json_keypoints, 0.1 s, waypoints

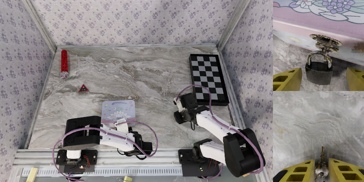R 213 -233 11, 34 12 -93, 33 -94 0, 15. L 124 91 22, 66 31 -68, 36 -93 -7, 53. Camera -175 0 952, 51 1 -86, 0 -100 -1
{"right": {"points": [172.1, -247.1, 122.7, 207.7, -216.4, 10.9, 219.3, -249.7, 11.0]}, "left": {"points": [44.2, 53.9, 104.5, 136.7, 56.8, 19.8, 110.6, 124.7, 25.1]}}

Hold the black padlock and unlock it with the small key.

{"right": {"points": [180.2, -241.1, 152.5, 213.4, -214.1, 39.4, 223.6, -242.6, 39.6]}, "left": {"points": [39.8, 66.5, 103.2, 133.1, 59.8, 19.5, 113.3, 130.7, 24.2]}}
